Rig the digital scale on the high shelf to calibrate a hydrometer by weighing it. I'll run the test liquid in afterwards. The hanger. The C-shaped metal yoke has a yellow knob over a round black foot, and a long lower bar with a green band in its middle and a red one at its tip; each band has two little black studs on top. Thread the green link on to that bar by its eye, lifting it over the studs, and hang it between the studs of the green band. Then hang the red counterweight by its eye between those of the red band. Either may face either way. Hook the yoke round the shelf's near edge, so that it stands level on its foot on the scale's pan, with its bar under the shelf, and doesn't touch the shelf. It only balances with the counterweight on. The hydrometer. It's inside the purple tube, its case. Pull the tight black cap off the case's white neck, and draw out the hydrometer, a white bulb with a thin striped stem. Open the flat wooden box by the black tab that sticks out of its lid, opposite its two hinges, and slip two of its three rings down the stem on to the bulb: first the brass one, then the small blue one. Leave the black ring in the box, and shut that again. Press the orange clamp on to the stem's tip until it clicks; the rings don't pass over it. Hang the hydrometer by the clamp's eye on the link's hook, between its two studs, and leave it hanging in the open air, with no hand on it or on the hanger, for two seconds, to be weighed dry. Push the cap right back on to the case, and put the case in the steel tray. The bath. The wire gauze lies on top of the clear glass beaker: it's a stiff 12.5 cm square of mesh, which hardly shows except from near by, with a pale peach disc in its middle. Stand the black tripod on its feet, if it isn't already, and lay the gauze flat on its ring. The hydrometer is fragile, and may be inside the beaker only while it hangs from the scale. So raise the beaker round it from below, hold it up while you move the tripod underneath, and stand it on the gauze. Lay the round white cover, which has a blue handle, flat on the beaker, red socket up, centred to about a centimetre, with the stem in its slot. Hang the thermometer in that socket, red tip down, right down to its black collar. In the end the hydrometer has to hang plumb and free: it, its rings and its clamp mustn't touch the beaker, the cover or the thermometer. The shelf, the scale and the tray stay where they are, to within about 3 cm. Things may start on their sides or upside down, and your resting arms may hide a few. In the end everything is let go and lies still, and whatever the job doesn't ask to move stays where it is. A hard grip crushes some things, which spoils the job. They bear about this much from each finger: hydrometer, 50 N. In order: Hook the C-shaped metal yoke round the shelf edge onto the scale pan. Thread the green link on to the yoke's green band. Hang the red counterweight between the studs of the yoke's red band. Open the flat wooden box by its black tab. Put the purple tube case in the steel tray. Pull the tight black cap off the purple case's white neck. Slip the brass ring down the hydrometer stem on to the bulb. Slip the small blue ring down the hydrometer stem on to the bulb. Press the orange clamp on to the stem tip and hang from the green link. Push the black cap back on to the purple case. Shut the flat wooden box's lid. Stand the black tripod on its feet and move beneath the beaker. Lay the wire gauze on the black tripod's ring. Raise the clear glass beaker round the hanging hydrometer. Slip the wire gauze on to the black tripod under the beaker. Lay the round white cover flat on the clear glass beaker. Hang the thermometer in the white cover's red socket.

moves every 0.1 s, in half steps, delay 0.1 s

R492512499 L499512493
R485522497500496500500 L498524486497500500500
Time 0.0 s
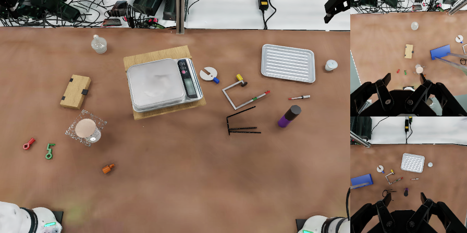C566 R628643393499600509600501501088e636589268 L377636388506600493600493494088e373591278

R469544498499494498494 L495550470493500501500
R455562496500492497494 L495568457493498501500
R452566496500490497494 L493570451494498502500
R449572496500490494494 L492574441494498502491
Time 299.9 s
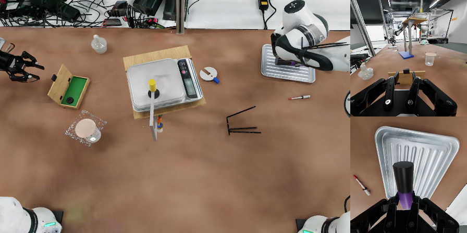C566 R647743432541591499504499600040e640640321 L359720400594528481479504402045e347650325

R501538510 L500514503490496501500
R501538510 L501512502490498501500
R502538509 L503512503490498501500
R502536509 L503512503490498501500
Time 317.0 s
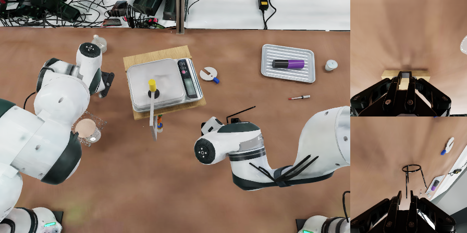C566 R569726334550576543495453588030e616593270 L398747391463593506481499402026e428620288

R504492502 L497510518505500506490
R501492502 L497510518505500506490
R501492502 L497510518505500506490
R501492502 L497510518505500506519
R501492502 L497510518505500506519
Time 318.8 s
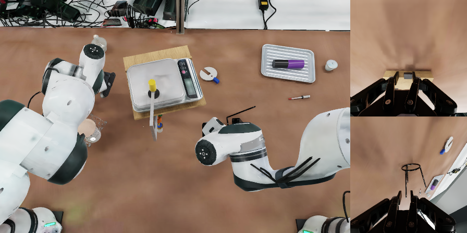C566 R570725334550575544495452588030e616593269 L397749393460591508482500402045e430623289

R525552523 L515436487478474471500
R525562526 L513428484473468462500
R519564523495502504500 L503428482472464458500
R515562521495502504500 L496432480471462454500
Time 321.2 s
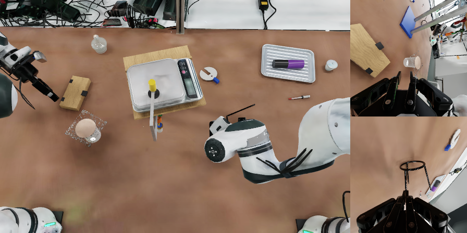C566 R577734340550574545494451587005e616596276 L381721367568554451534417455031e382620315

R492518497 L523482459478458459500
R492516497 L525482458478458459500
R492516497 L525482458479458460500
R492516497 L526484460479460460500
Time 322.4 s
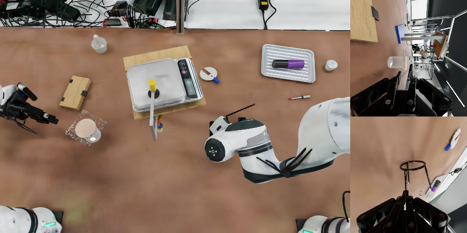C566 R577734341550574545494451587005e616596276 L383725346596511476511401496031e369624319

R492516497 L517478504500482484500
R492516497 L517480504501482483500
R492516497 L515480505501482483500
R492516497 L514482507501482483500
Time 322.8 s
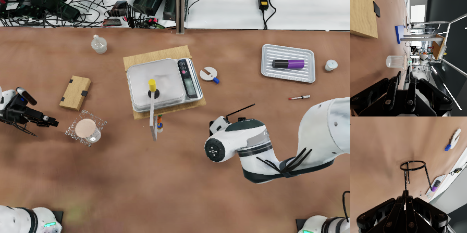C566 R577734341550574545494451587005e616596276 L384725344598508480508400500031e368625319

R492516497 L513482510503484485500
R492516497 L513480512504486486500
R492516497 L513480515507488489500
R492516497 L511478517507490489500
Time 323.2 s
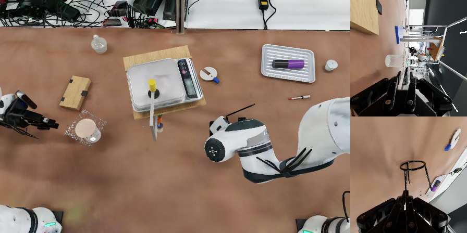C566 R577734341550574545494451587005e616596276 L384726343599504483504400503031e367626319

R492516497 L513478518508490491500
R492516497 L511478519508490491500
R492516497 L511478519508490491500
R492516497 L511478519508490491500
R492516497 L511478519508490491500
R492516497 L511478519508490491500
R492516497 L509482513508492494500
R492516497 L506486508506494495500
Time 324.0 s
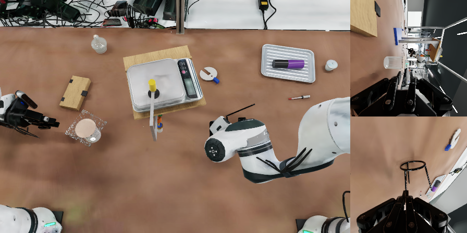C566 R577734341550574545494451587005e616596276 L385725344599501486502400503031e367626319

R492516497 L504488502506496498500
R492516497 L504490502
R492516497 L503490500
R492516497 L504490502
R493516495 L503490500
R493516495 L503490500
R493516495 L503490500
R492516497 L503490500
R492516497 L503490500
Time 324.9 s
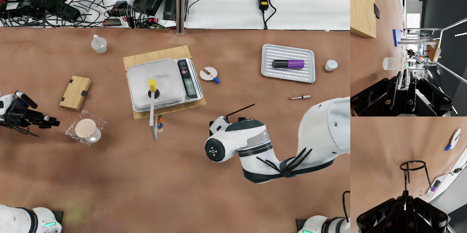C566 R577734341550574545494451587005e616596276 L385724345599500488500400502031e366626319

R493516495 L503490500
R493516495 L503490500
R492516497 L501494502
R493516495
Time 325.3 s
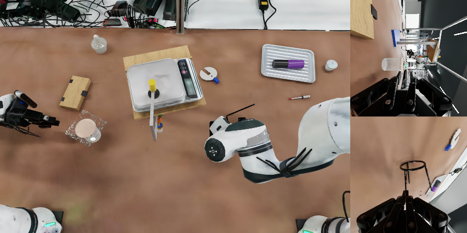C566 R577734341550574545494451587005e616596277 L386723345599500488500400500031e366625319

R493516495
R493516495 L500504500
R493516495 L500506500
R493516495 L500506500
R493516495 L500506500
R493516495 L500506500
R493516495 L500506500
R493516495 L500506500
R493516495 L500506500
R492516497 L500506500
R493516495 L500506500
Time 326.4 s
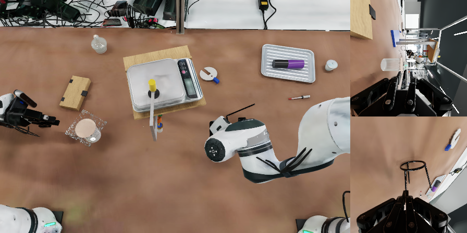C566 R577735341550574545494451587005e616596277 L386722345599499488499400500031e366624318

R493516495
R493516495
R493516495
R493516495
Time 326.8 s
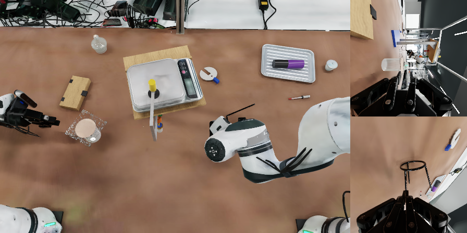C566 R577735341550574545494451587005e616596277 L386723345599500488500400500031e366624318

R492516494
R493514495 L503504500
R493514495 L507508499
R495512497497502503514 L517520499
R495508497497502503507 L526532496
R496506498497502503515 L535536494500502500500
R500496500 L539538493
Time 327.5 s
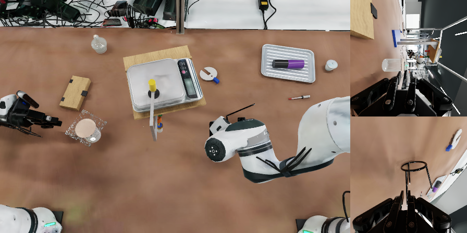C566 R577736340550575544495452587014e616596277 L388725345599500488500400500031e367625319

R498486504500500500512 L539532493
R497480505500500500505 L539524493
R495482504502500499505 L539516493
R495482504 L538510492
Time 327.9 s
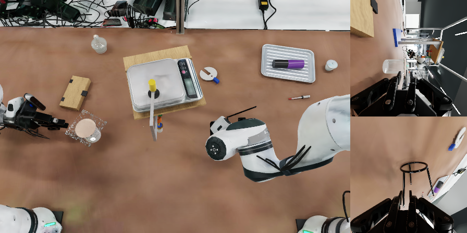C566 R578737340549575543496452588024e616597278 L393728344599499488499400500031e368626320

R495482504 L530508492
R495486504 L526506494
R495488507 L525502495
R497492508 L523502496
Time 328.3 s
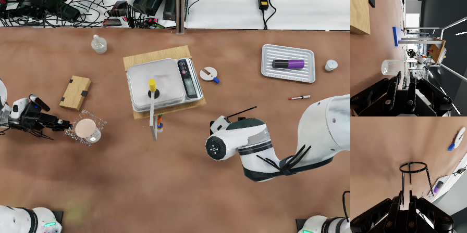C566 R578737340549575543496452588024e616597278 L397729343599499488499400501031e370626320

R498492507 L520500496
R498496507 L519498497
R497500508 L519498497
R497502508 L514496498
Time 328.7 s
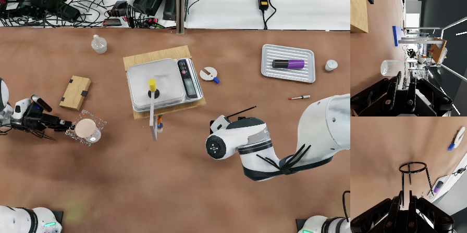C566 R578737341549576543496452588024e616597279 L399730343599499488499400501031e371626320

R497500508 L512496498
R497498508 L510496499
R495494507 L509496498
R497492505 L509496498
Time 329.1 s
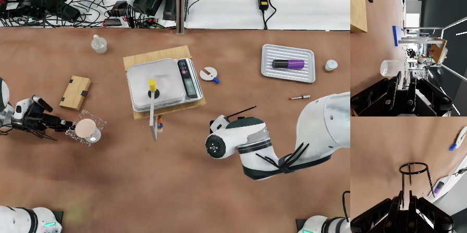C566 R578738341550576543496453588024e616598280 L400730343599499488499400501031e372626320

R497490505 L509496498
R497490505 L509496498
R497490505 L509494498
R497490505 L507494499
R497490505 L506496500
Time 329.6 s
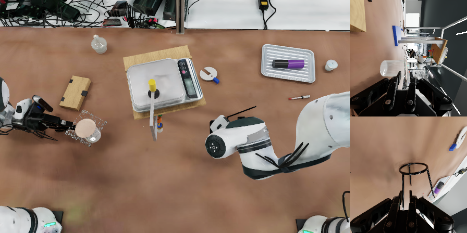C566 R578738341550576543496453588024e616598280 L400730343599499488499400500031e372626320

R497490503
R498492501
R500494500
R500494500
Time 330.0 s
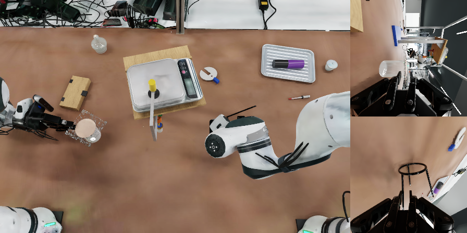C566 R578738342549576543496452588024e616598280 L401730343599500487500400500031e373625319

R499494498
R499494498
R500494497
R500494497
R500494497
R500494497
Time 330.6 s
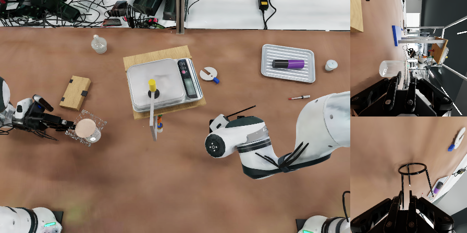C566 R577738342549576543496452588024e616598280 L401730343599500487500400500031e373625319

R500494497
R499494498
R499496498
R497496497
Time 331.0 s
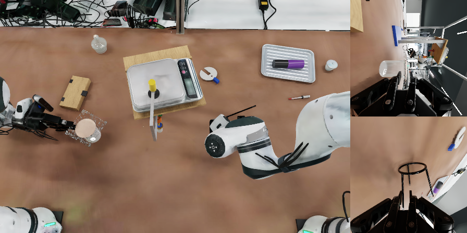C566 R578738342550575543496452588024e616598280 L401730343599500487500400500031e373625319

R499496498
hold
R499496498500498500476 L500500500499500498470
R499496498500498500476 L500500500499500498470
R499496498500498500478 L500500500499500498470
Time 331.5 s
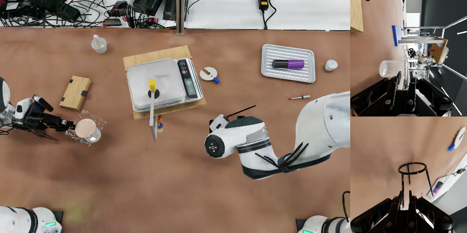C566 R578738342550575543495452588014e616598280 L401730343599500487500400500023e373625319

R499496498500498500495 L500500500499500498486
R499496498500498500495
R499496498500498500495
hold
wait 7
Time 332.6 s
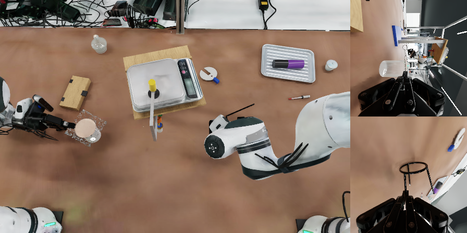C566 R577738342550575544495452588006e616598280 L401729343599500487500400500002e373625319

hold
hold
hold
hold
hold
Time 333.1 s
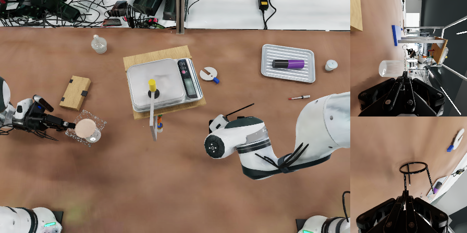C566 R577737342550575544495452588006e616597279 L401729342599500487500400500002e373625319

R503502497
R503502497
R503496497
R503488497
R500472497498500501495
R499456493497500503495
R494450484488498510495 L498498501
